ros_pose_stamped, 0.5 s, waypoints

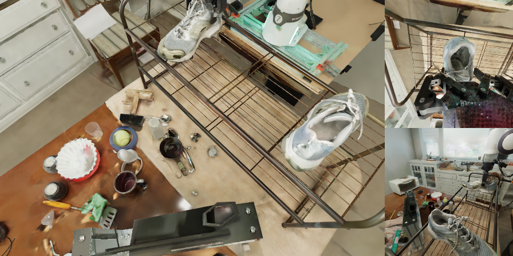R 429 -63 384, 0 0 -100, -12 99 0, 89. Camera 833 361 790, -30 -35 -89, -75 66 -1
pose: {position: {x: 0.4290, y: -0.0629, z: 0.3838}, orientation: {x: -0.060, y: 0.998, z: 0.000, w: 0.002}}
gripper: {position: 0.0886}

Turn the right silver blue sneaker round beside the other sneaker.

pose: {position: {x: 0.4309, y: -0.0633, z: 0.3822}, orientation: {x: -0.065, y: 0.998, z: 0.003, w: 0.000}}
gripper: {position: 0.0890}
